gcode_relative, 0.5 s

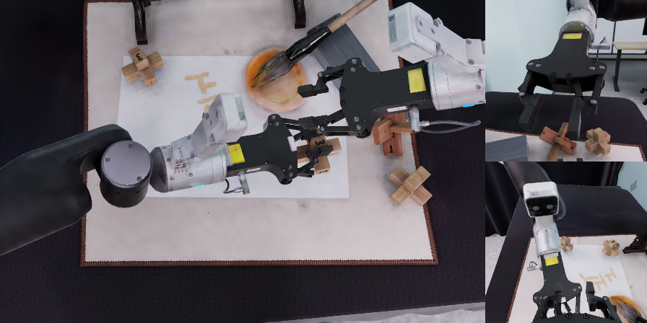R 420 -81 212, 3 92 -40, 100 -3 1, 32. L 408 -96 115, 22 -94 -25, -98 -22 -1, 17. Camera 143 -5 860, 31 1 -95, -3 -100 -2

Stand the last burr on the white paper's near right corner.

T1 G91 G1 X0.0 Y-1.0 Z-0.3 A0.0 B0.0 C0.0 S32.3
T2 G91 G1 X-3.3 Y-9.1 Z-32.7 A-0.2 B0.1 C0.4 S0.0
